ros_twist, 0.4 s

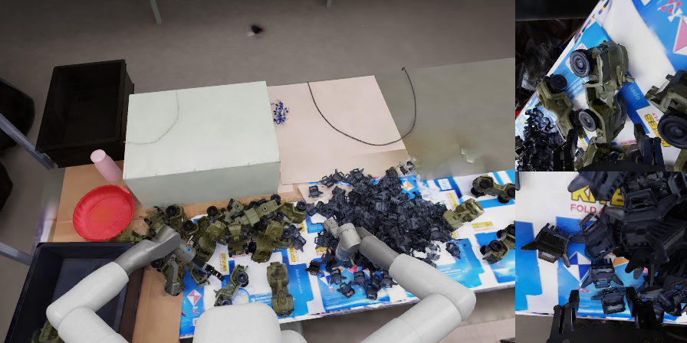R 321 -334 79, -13 -1 -99, 23 -97 -2, 58. L 317 124 127, -34 -54 -77, 43 64 -64, 71. Camera 45 -25 1352, 49 -3 -87, -8 -100 -1

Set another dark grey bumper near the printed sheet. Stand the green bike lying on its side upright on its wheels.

right_twist: {linear: {x: -0.007, y: -0.002, z: -0.047}, angular: {x: -0.02, y: 0.02, z: 0.00}}
right_gripper: {position: 0.053}
left_twist: {linear: {x: -0.011, y: -0.011, z: -0.022}, angular: {x: 0.01, y: 0.02, z: -0.02}}
left_gripper: {position: 0.072}
